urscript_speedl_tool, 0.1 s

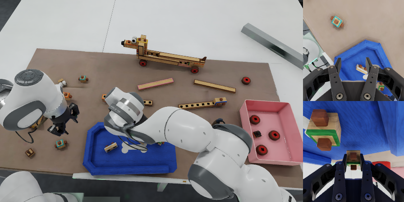R 48 933 332, 61 72 -34, 49 -1 87, 32. L -331 772 327, 0 100 -1, 49 1 87, 58. Camera 975, 2 86 51, 100 -2 0

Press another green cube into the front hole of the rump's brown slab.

speedl(in_tool([0.001, 0.072, -0.103, 0.08, 0.64, -0.25]), a=5) # right
rq_move(255) # right
speedl(in_tool([0.000, 0.000, 0.000, 0.00, 0.00, 0.00]), a=5) # left
rq_move(87) # left
